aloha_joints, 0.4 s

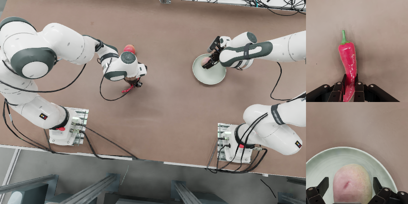R joints -41 30 53 -143 -1 169 -52, 467 -328 31, 4 40 -91, 86 -48 -17, 89. L joints -26 19 -25 -141 18 155 -45, 267 143 20, 0 1 -100, -40 -92 -1, 19. Camera -141 -15 1136, 26 2 -96, 9 -100 1
[-0.458, 0.326, -0.440, -2.468, 0.313, 2.706, -0.787, 0.21, -0.710, 0.519, 0.919, -2.498, -0.025, 2.948, -0.902, 1.00]

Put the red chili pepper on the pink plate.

[-0.420, 0.265, -0.484, -2.482, 0.249, 2.674, -0.737, 0.00, -0.767, 0.486, 0.983, -2.501, -0.008, 2.909, -0.902, 1.00]
